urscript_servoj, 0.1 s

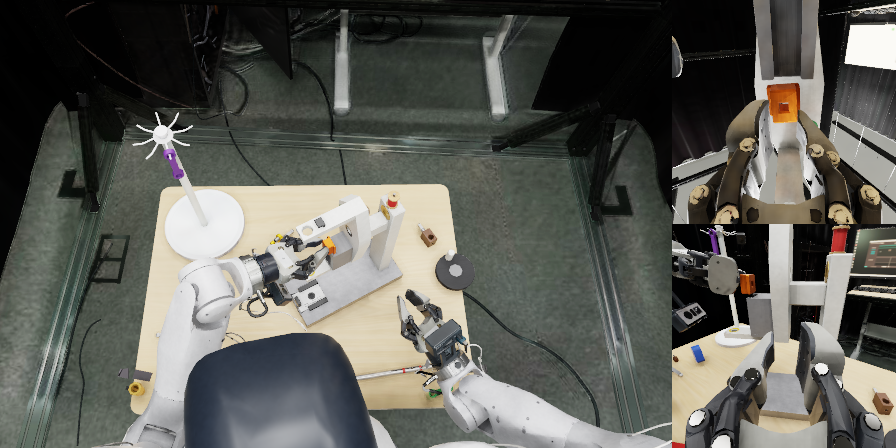R joints -100 -2 41 -125 -32 15 -57, 349 -208 260, 79 54 28, 56 -83 0, 19. L joints 80 -88 -73 -113 -122 35 52, 441 -43 296, 46 -85 -26, 88 47 0, 21. Camera 17 -44 1255, 44 -3 -90, -1 -100 2
servoj([-1.7374, -0.0304, 0.7212, -2.1735, -0.5641, 0.2594, -0.9901]) # right
rq_move(217) # right
servoj([1.3924, -1.5440, -1.2730, -1.9729, -2.1262, 0.6144, 0.9081]) # left
rq_move(213) # left

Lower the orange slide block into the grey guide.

rq_move(215) # right
servoj([1.3911, -1.5437, -1.2722, -1.9691, -2.1175, 0.6182, 0.8943]) # left
rq_move(221) # left
